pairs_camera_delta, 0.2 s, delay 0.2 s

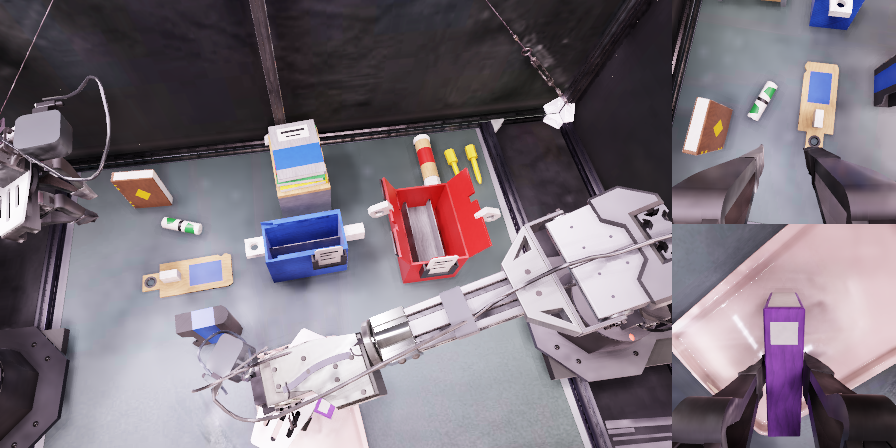R -45 253 627, 2 44 90, -39 83 -40, 24. L -349 -27 606, 41 28 87, 30 86 -42, 27. Camera 732, 0 -44 -90

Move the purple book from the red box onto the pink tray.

R: position x=+0 y=+2 z=-5 rotation rx=-0.3 ry=-0.8 rz=-0.1 grip=-11 | L: position x=+0 y=+0 z=+0 grip=-1
